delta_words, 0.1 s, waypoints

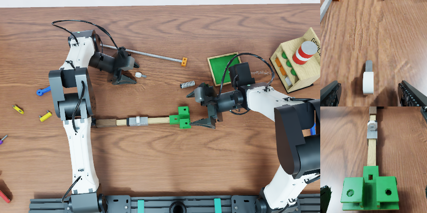R 72 825 278, -90 44 -6, -5 1 100, 93. L -125 886 439, 82 56 -10, -12 1 -99, 55. Camera 905, -3 94 33, 100 4 0

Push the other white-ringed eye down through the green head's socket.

R left 1 tipaway 0 open 1 L left 1 down 1 tipaway 0 close 3
